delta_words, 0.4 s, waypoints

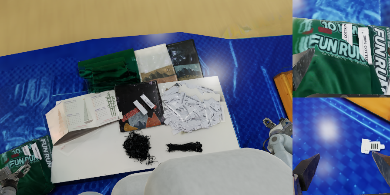R 751 1073 244, 44 74 50, 73 2 -68, 82. L -672 1025 9, -37 72 59, 85 0 52, 101. Camera 1190, 0 94 35, 100 0 0

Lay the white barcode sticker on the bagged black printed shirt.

R right 67 down 52 near 30 tipnear 2 cw 7 open 1 L right 0 tipaway 0 open 1
